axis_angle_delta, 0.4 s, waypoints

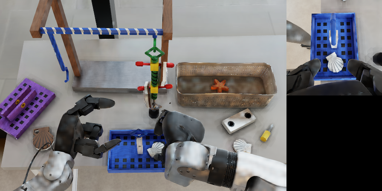R 302 0 44, -3 50 -87, 100 4 -1, 46, tips -22 71 125, -22 126 118, -53 60 56. L 307 94 131, 25 -97 6, 94 25 22, 69, tips 7 42 129, 7 122 134, 42 40 58. Camera -3 -1 702, 55 5 -83, 6 -100 -2

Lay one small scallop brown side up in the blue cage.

right position: 0.2 0.1 -3.3; rotation: 0.55 -0.19 -0.81 1.2; gripper: 4.3; thumb: 0.0 -0.1 0.0; index: 0.0 0.0 0.0; middle: 0.0 0.0 0.0
left position: 0.0 0.0 0.0; rotation: -0.37 -0.28 0.89 0.1; gripper: 7.5; thumb: 0.0 0.1 0.0; index: 0.0 -0.1 0.0
